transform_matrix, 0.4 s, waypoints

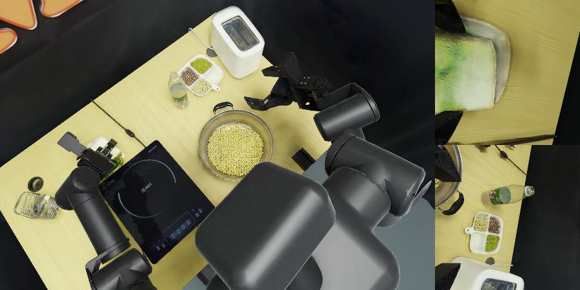R 373 -335 235, 78 22 -58, 28 -96 1, 108. L 603 199 19, 48 2 -88, 20 -98 9, 108. Camera 122 33 984, 22 -19 -96, -66 -75 0
right matrix: 0.555 0.282 0.783 0.373 0.173 -0.959 0.224 -0.335 0.814 0.011 -0.581 0.235; gripper: 0.108
left matrix: 0.854 0.197 0.482 0.603 0.215 -0.976 0.018 0.199 0.474 0.088 -0.876 0.019; gripper: 0.108

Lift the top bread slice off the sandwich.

left matrix: 0.864 0.198 0.462 0.603 0.176 -0.980 0.091 0.196 0.471 0.003 -0.882 0.014; gripper: 0.103
